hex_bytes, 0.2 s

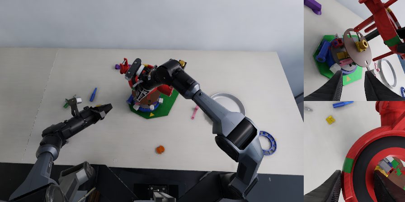R -52 632 357, -46 85 24, 46 0 89, 40. L -186 672 284, 62 42 66, 69 -69 -20, 27. Camera 871, 0 91 42, 100 0 0

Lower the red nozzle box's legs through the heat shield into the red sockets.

7D67EC8158087DF7F3B6F800800800800800800BB3
